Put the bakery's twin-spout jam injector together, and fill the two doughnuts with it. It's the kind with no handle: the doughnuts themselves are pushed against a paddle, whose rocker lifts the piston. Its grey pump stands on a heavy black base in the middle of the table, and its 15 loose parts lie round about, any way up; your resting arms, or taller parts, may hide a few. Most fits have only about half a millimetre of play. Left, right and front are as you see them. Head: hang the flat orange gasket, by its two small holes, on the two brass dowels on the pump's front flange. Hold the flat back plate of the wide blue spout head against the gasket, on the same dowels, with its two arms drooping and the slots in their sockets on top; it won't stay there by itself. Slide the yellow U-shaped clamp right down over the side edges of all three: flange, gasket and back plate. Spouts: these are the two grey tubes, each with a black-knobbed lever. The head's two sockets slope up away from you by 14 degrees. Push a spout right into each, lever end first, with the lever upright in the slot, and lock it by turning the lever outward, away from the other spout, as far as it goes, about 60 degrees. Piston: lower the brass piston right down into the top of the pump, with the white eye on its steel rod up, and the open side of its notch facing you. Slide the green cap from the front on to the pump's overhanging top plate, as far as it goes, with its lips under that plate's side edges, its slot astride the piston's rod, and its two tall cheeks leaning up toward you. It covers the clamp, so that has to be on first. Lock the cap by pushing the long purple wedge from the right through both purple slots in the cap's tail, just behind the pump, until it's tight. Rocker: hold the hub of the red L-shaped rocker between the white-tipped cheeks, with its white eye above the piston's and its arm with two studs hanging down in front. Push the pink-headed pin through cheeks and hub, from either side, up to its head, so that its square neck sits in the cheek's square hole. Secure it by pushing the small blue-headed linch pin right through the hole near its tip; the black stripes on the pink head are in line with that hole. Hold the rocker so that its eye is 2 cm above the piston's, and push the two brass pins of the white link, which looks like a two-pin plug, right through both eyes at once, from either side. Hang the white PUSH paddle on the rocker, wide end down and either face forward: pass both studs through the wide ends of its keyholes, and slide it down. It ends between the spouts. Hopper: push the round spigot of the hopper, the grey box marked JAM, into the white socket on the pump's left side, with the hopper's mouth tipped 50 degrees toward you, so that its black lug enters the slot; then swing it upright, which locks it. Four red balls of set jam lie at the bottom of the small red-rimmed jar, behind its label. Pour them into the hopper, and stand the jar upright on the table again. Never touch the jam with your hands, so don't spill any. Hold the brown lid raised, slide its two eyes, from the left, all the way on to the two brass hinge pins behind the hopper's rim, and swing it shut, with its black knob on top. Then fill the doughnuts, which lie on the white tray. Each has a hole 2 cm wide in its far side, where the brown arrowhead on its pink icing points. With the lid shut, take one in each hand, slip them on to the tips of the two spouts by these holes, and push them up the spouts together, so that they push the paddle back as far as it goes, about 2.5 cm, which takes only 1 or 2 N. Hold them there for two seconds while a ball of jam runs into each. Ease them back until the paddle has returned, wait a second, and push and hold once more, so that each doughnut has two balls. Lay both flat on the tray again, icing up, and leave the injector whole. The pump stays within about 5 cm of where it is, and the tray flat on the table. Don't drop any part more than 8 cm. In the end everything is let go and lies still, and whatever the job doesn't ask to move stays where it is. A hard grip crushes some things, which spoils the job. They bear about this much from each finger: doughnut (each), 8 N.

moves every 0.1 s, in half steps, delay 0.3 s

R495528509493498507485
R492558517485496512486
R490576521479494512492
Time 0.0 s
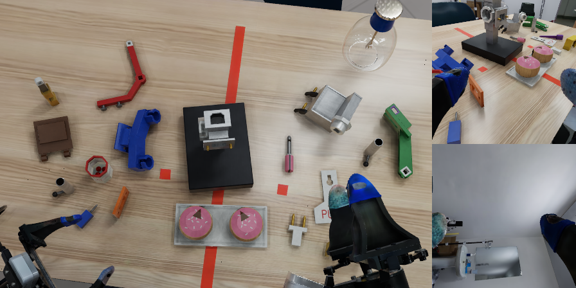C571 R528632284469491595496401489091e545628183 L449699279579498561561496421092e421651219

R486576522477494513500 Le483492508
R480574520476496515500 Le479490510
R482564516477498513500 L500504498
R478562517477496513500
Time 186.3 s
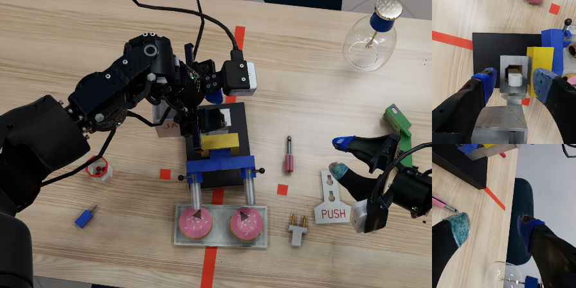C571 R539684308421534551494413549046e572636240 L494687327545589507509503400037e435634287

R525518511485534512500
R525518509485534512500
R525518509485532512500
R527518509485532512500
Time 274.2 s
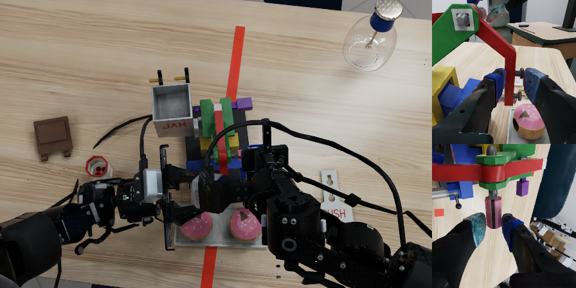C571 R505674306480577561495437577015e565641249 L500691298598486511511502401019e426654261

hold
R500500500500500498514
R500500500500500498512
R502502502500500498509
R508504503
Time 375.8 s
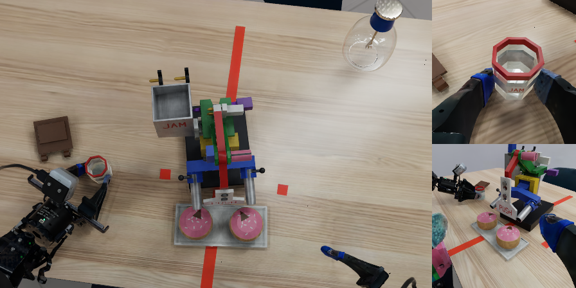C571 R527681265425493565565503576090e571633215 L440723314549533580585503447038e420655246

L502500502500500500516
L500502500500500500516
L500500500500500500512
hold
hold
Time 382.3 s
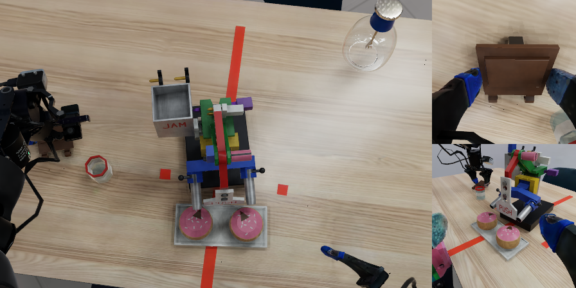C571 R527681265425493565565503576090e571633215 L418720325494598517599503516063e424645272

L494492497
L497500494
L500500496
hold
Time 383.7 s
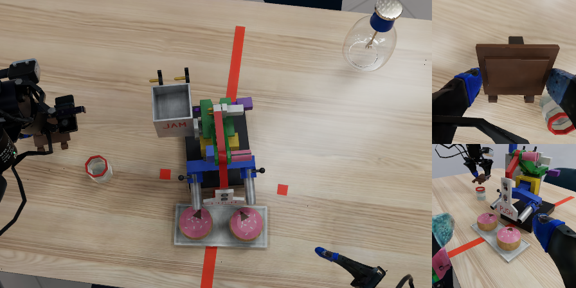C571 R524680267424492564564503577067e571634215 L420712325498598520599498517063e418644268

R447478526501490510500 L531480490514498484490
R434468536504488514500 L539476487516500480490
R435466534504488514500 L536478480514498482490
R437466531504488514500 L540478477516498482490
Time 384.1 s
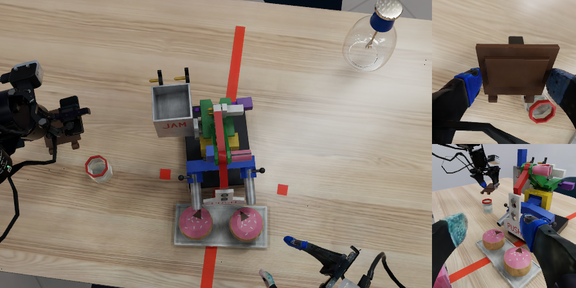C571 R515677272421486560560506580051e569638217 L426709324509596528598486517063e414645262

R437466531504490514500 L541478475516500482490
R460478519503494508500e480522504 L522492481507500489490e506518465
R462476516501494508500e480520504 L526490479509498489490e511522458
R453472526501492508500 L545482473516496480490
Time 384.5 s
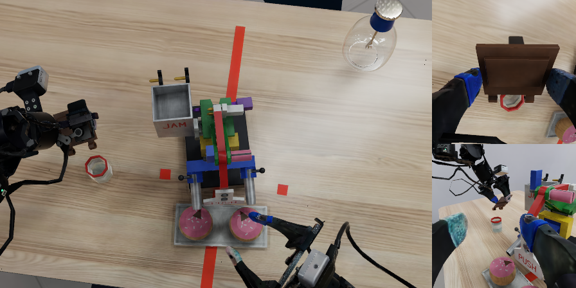C571 R503671279419478554553510584051e566643220 L435703322522589540594471515063e411646254

R445464528503490512500 L554482466514500478490
R461474525503496508500 L550482460514500480490
R472486515 L552472460518498478490e524522431
R479492510 L548478460514498478490e533524434
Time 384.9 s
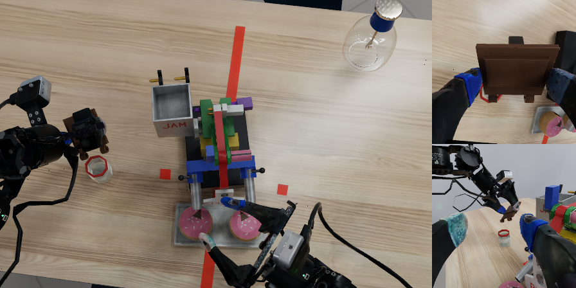C571 R494667284417473549548512587051e562648222 L442700318530583548591460513063e412648245

R487492508 L545480457512496479490
R493494505 L549472454514496478490
R494496503 L546470459514496480490
R496496502 L545468457514496478490e539506435
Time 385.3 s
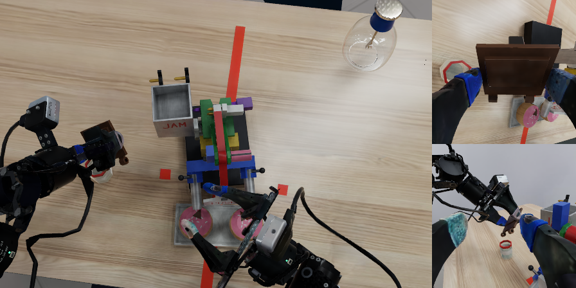C571 R489665287417471548547512588051e559651224 L451695312540572557584446509063e415651234

R496496502 L545462455514496478490e546502430
R496498500 L545462455513494476490
R498496500 L543462457513494476490
L543460457512494479490
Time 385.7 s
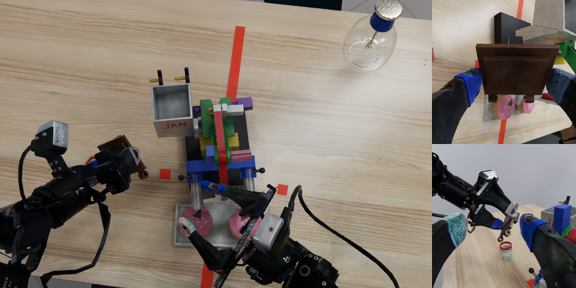C571 R488664287417471548547512588051e559651225 L461688304548559565575434503063e420652222

L545458457512494479490
L550458460511494477490
L550462464509494477490
L545466471510494479490e538482461
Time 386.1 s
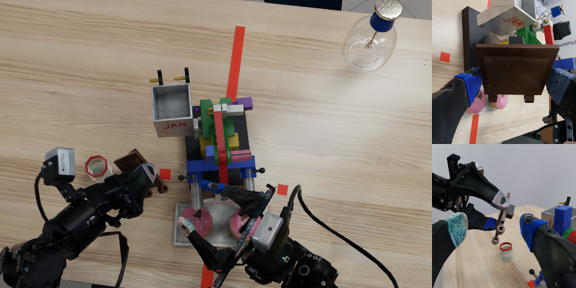C571 R488664288417471548546513588051e558651225 L470679297554544572565424498063e427649211

L530478480506496485490
L524490483505496487490
L524494483507496487490
L526500481503496488490
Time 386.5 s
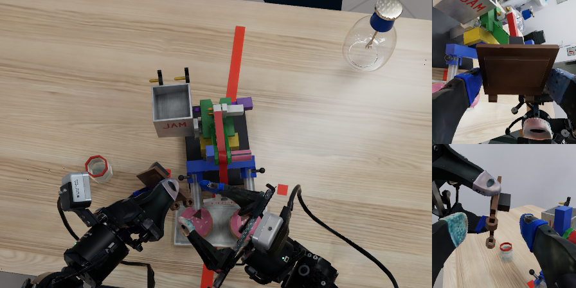C571 R488664288417471548547513588051e558651225 L480672291557531576553416494063e433646203

L520504484501496492490e495490493
L517500486503496492490e488492497
L515502486503500494490
L513504486
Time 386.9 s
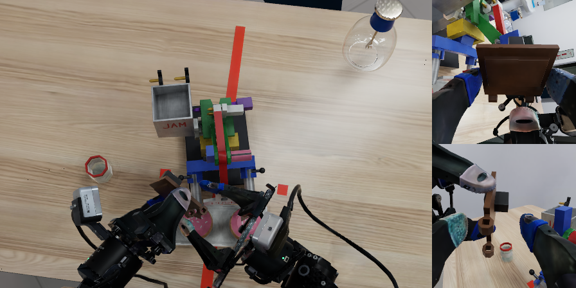C571 R488664288417471548547513588051e558651225 L485671288557523579547412492063e436644200

L513500490502498496490
L515498490501498494490
L509500493e490500503
L504500496e487500506
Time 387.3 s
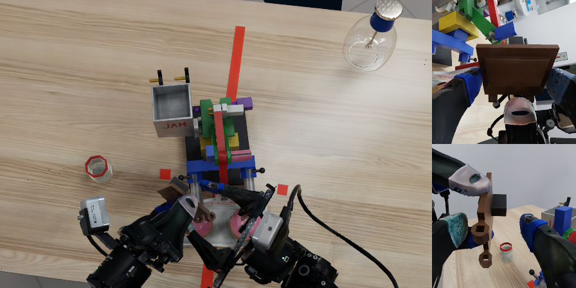C571 R488664288417471548547513588051e558651225 L487671286558520579543410491063e435643199

L504502498
hold
hold
hold
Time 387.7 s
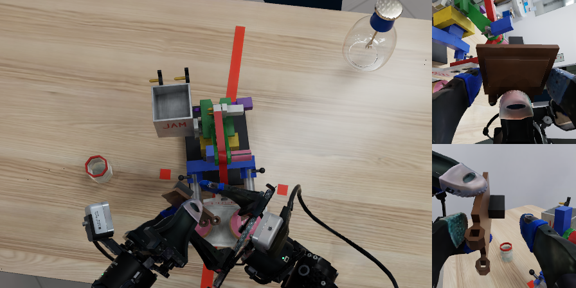C571 R488664288417471548547513588051e558651225 L489670284557518580542410491063e434642199

hold
hold
R494498503
R489496505
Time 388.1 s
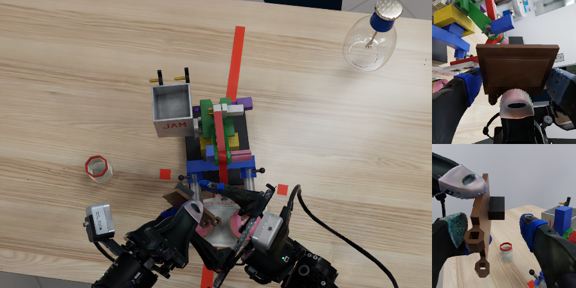C571 R488664288417471548547513588051e558651225 L489671284557518580541409491063e434642199

R488494503
R492496503
R492496503
R492496503
R494496503
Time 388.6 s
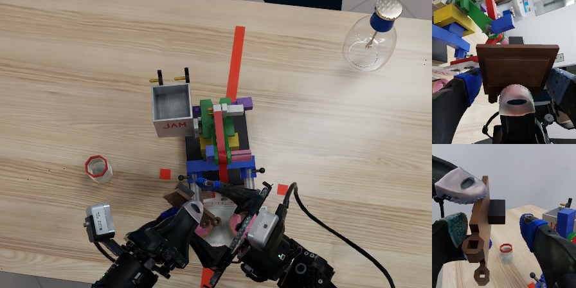C571 R486663288417471548547512588051e558652225 L489671284557518580541409491063e434642199

R496498502
R496498500
R496500500500502500460
R498498500500502502460
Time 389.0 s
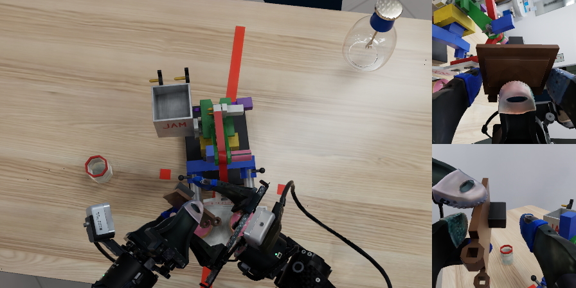C571 R485663289417471548547512588051e557652226 L489671284557518580541409491063e434642199

R498498498500500502473
R500500500500500500486
R500500500500500500486
R500500500500500500486
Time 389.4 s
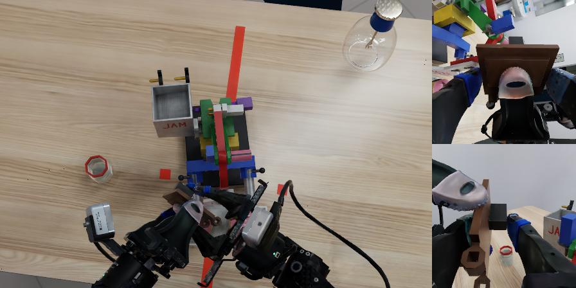C571 R485663289417471548547512587025e557652226 L489671284557518580541409491063e434642199

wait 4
L500500500502500500518
L500500500502500500518
L500500500500500500513
hold
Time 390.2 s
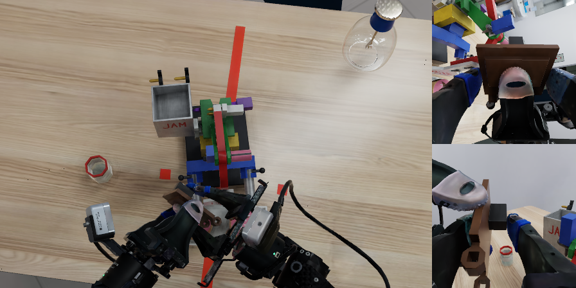C571 R485663289417471548547512587025e557652226 L489671284557518580541409491065e434642199

hold
hold
hold
hold
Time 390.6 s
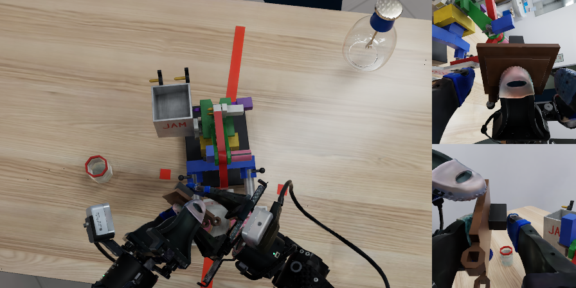C571 R485663289417471548547512587025e557652226 L489671284557518580541409491080e433641199

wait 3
R509496507513496494490 L486498482500500500510
R516492512529492489490 L472494463500500500510
R520488520534490484490 L465488476507506507506
R522488518532490484490 L470482497513512511500
R518480518535490486490 L476470519524516515500
R514478517535490486490 L479466529528520519500
R510474517535490486490 L482460534530520519500
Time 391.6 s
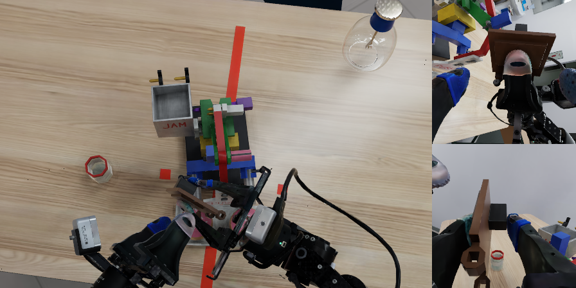C571 R486660290413469537541493591025e558652230 L484669280559516579542410487089e429637197

R506472517533488486490 L482460536530520519500
R502470518535488486490 L484458534530520519500
R498472518535488486490 L482458532533520520500
R496474519535490488490 L483454530533522520500
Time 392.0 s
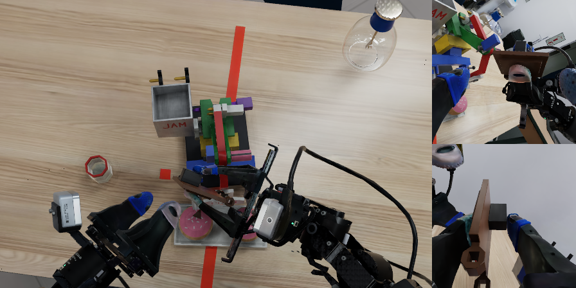C571 R487655292407470523532467589025e560650236 L480663286567510574549420466089e422638203

R494472519533490488490 L483458530531520521500
R492474515533488486490 L485456530531518521500
R492474515535486488490 L483458530529518523500e452482558
R492476517535488488490 L485456530529518523500e451474562
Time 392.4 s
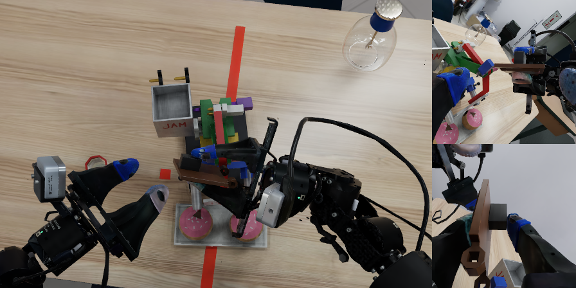C571 R487650295403476508521444580025e561648243 L476655293576504565552436443089e414639212

R490478519533490488490 L487456530529520523500
R490478517535488488490 L491456529531520523500
R490478517535488486490 L494458533529518525500
R492478519533488486490 L507466529527520525500
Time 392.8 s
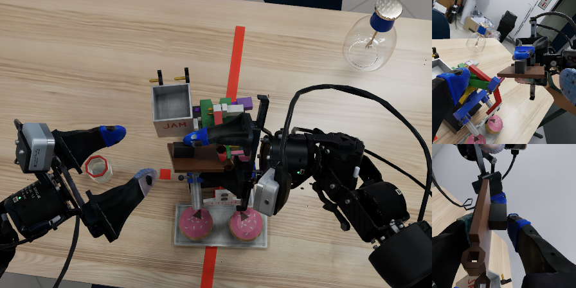C571 R485645297401485495508425565025e560645251 L473647299583504555551456426089e406637222

R492476517533488486490 L521470526525522525500e471454580
R490478517533490486490e486482534 L535486520521524526500e479458583
R492480517531490488490e486484532 L537494520517520524500
R495482513521492494490 L526494517514514517500
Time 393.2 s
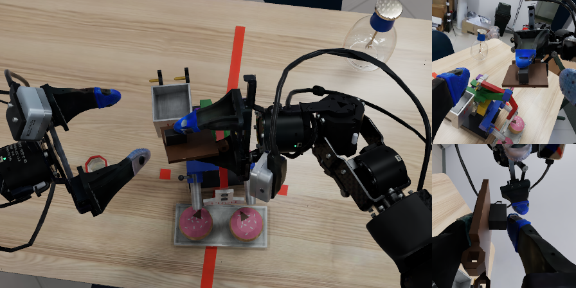C571 R483641299401498484494411546025e558641259 L473640305589509544545478413089e400633235

R496482515519494494490 L522488518511506505500
R495486513521494492490 L520494516
R495484511519494494490 L519498512
R497490506513494494490 L515498508
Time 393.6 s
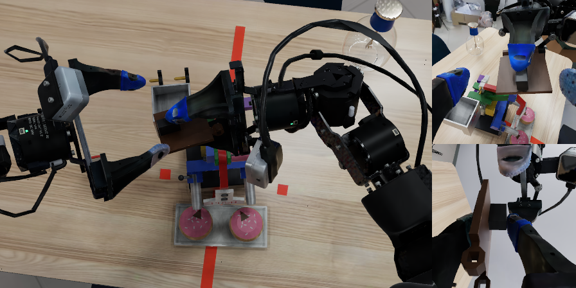C571 R481638301403509478485405528025e556638264 L478640308592518534536491407089e399630247

R497492506513494494490 L509498505e501498508
R497490508515494494490 L504498504e497492506
R495488511517494494490 L500500504
R495488511517494492490 L500498504
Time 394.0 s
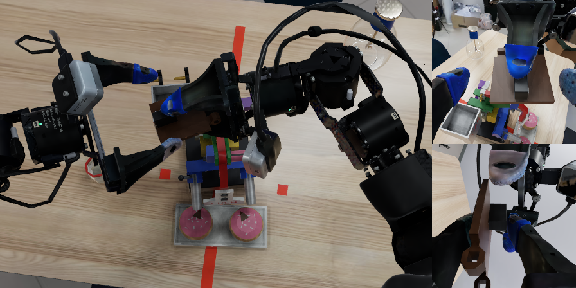C571 R480636302404516475480403515025e555635268 L482640310593517534535492407089e401634250

R497492506509498495490e503476512 L500500504
R500496504e507482505 L500500504
R502504502
R502500504
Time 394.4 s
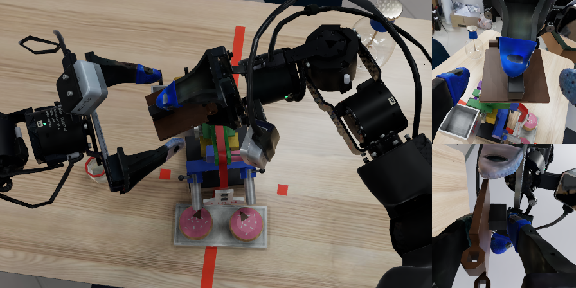C571 R479634303406523473475403504025e554632271 L482640310593517533535492407089e401633250

R502498504
R502498504
hold
hold
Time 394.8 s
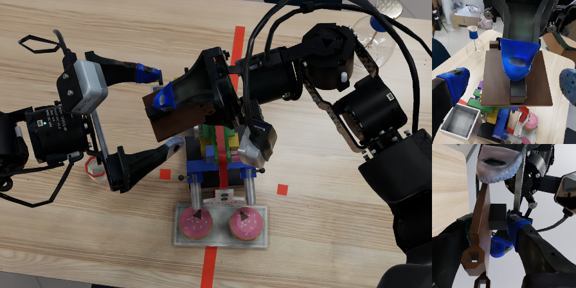C571 R478634303407524473474403504025e554630271 L482640310593517534535492407089e401633251

hold
L506500501
L512500501
L512500499
L512500499
L512500499
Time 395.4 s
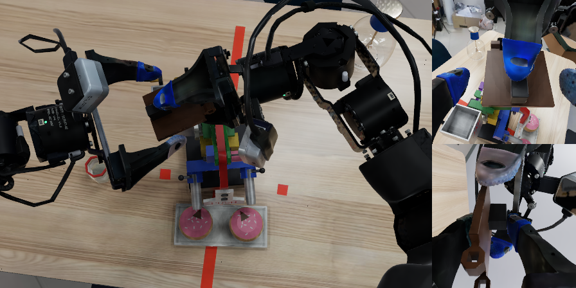C571 R479634303407524473475403503025e554630271 L483640311592517534536492407089e402634251

L510500499
L506500497
L504500498500500502460
L502500498500500502460
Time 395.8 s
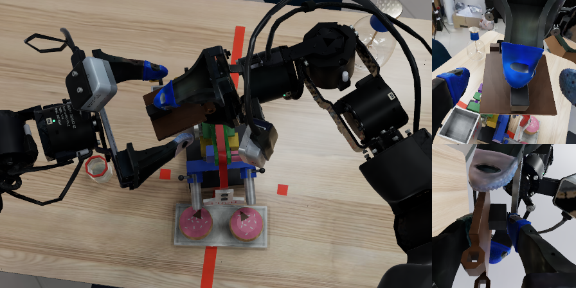C571 R479634303407524473475403503025e554630271 L485640311592517535536492407089e403635252

L504498496502502500474
L502500498500500500488
L500500498500500500488
L502500498500500500488
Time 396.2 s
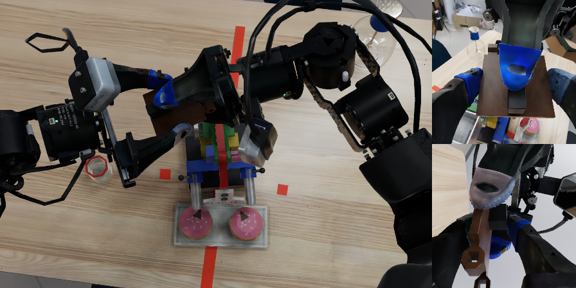C571 R479634304406524474475403503025e554630271 L485640311592517535537492407063e403636252

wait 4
R498500498500498500518
R500500500500500500518
R500500500500500500513
hold
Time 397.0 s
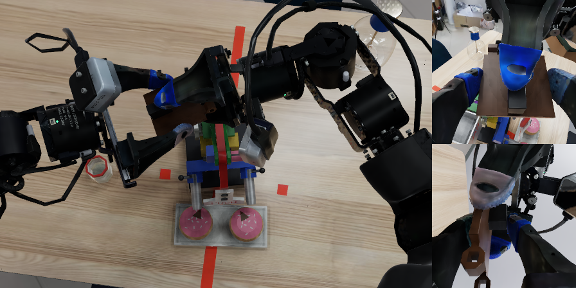C571 R479634304406524474475403503027e554630271 L485640311592518535537493407063e403636252

hold
hold
hold
hold
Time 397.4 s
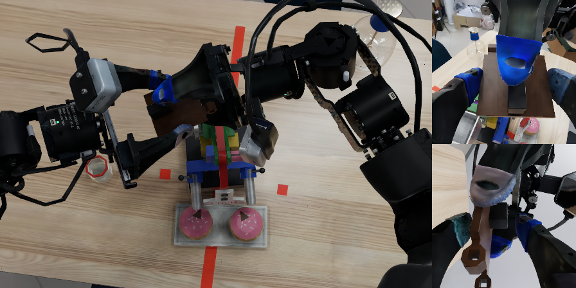C571 R479634304406524474475403503041e554630271 L485640311592518535537493407063e403635252

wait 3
R517498504500500500540 L471502513498490504490
R531494507500500500540 L445506528495480509490
R536492512500502500535 L437508533495478513490
R550502512502506498516 L446522536493474513490
R566512513504510496506 L452534542491468513490
R552512510502510496500 L469528528493480509490
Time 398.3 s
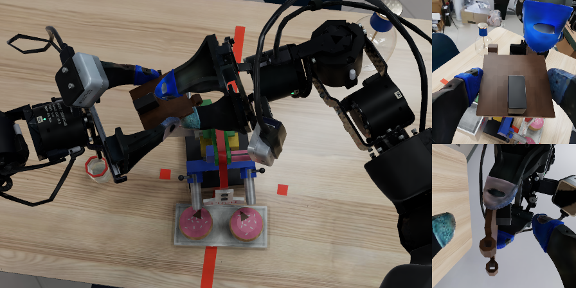C571 R482634304407524472474403503079e556629271 L479640314589521541544493410063e401633251

R549518506501510494500 L484528520495484509490
R559526503503512492500e535486472 L488536521493478509490
R567530502503514492500e537484468 L494538517493478509490
R564530499501512492500 L501534512493480507490
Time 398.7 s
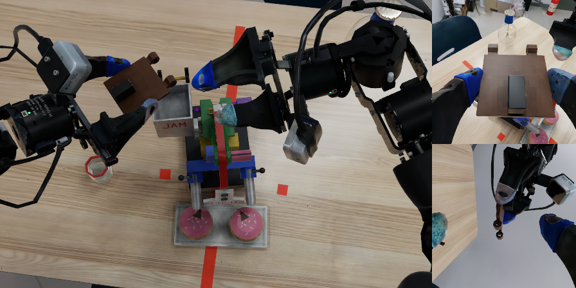C571 R492635306406527478472404503090e561628267 L471645320578529555559492420063e399630249

R562526499501512492500 L505534511491480507490e519536506
R562528497501514492500 L507532509491480507490e521536506
R564530495503514490500 L509526509494480505490
R568530494503514490500 L509528509494480505490
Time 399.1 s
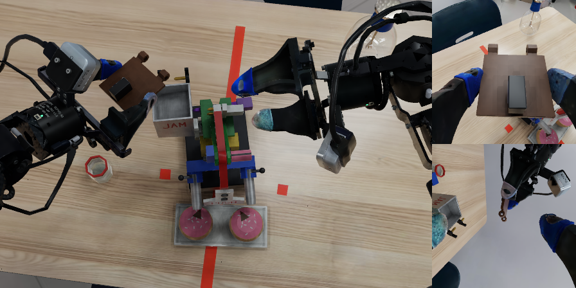C571 R504640307406532487467406504090e567626261 L468653324565538566573493432063e401633249

R564528495503514492500 L507528507493480505490
R566528492503514490500 L507526507493480505490
R570528492503516490500 L507524507493480505490
R568526494503516490500 L509524505493480505490
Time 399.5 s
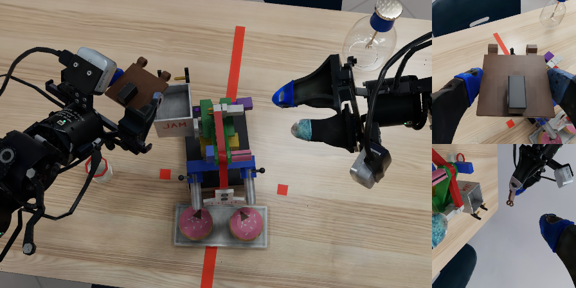C571 R517646306408538497462408506090e572625254 L467660326551545573584493446063e405639251

R540516497499510494500 L507526505491476507490
R514506500 L505530506489472507490
Re504488500 L509524505489470507490
Re504488500 L509520507487468508490e561540523
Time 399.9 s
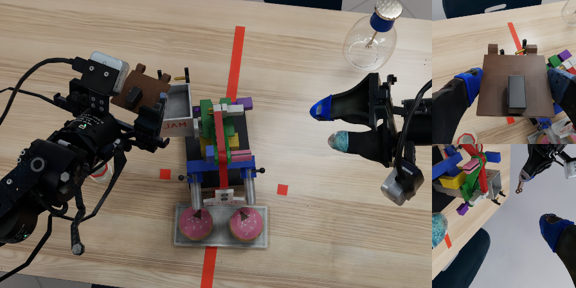C571 R528651304410544506457410509090e575623248 L467666326536553577592494461063e410644254

L513510507489468505490e591560508
R504500502 L515506506488466501490
L518508500486466500490
L518508498484466502490e609534502
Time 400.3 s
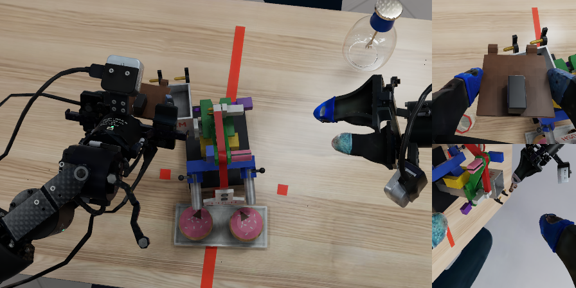C571 R529651304410544506456410509090e576622248 L467672326513562578599500484063e420651258

L517510504492476499490e584524494
L517516506496490496490
L503516508
L497514508e530510482
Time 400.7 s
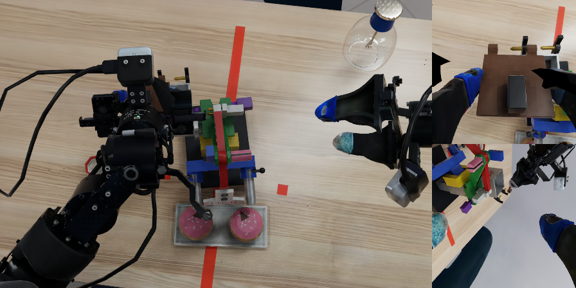C571 R529651304411544507456411509090e576622248 L468673326493568573600503507063e438659258

L497512508e535510476
L502518504
L500512502
L498508502
